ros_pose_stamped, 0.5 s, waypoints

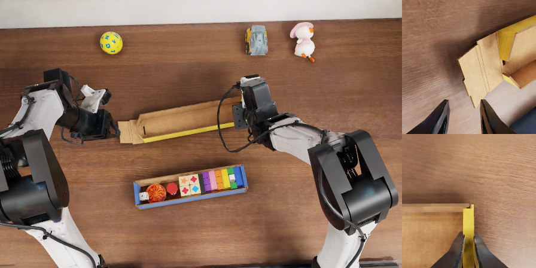R 450 -110 26, 62 9 -78, 16 -99 1, 8. L 378 254 43, 5 -45 -89, -12 -89 44, 30. Camera 33 30 896, 37 -1 -93, -3 -100 0
right_pose: {position: {x: 0.4504, y: -0.1104, z: 0.0260}, orientation: {x: -0.941, y: -0.079, z: -0.329, w: 0.021}}
right_gripper: {position: 0.0085}
left_pose: {position: {x: 0.3785, y: 0.2539, z: 0.0431}, orientation: {x: 0.971, y: -0.053, z: 0.040, w: 0.229}}
left_gripper: {position: 0.0303}

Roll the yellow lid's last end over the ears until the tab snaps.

right_pose: {position: {x: 0.4502, y: -0.1101, z: 0.0260}, orientation: {x: -0.941, y: -0.079, z: -0.329, w: 0.021}}
right_gripper: {position: 0.0005}
left_pose: {position: {x: 0.3829, y: 0.2709, z: 0.0244}, orientation: {x: 0.973, y: 0.084, z: 0.020, w: 0.215}}
left_gripper: {position: 0.0310}
